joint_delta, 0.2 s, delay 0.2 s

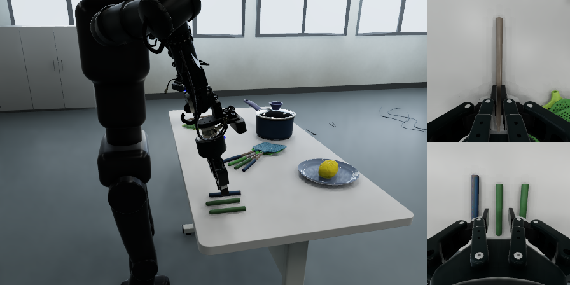R joints 84 -59 -49 106 -58 5 -19, 265 -364 50, 24 1 -97, 5 -100 0, 34. L joints -55 50 14 -57 -137 35 -15, 319 496 15, 15 6 -99, 39 -92 1, 9. Camera 69 -1220 509, 18 92 -35, 98 -19 0

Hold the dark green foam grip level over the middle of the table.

R487509501491500492504501 L500500500500500500500491
